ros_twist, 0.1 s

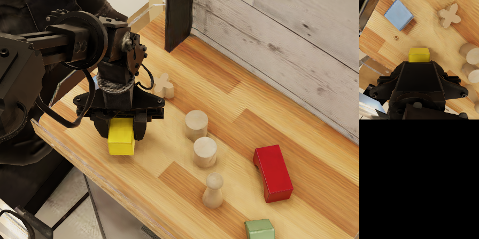R 238 90 41, -3 -1 -100, 61 -80 -1, 29. Camera 15 -179 637, 40 32 -86, 63 -78 0

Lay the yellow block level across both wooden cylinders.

twist: {linear: {x: 0.117, y: -0.183, z: 0.046}, angular: {x: 0.00, y: 0.06, z: 0.81}}
gripper: {position: 0.018}
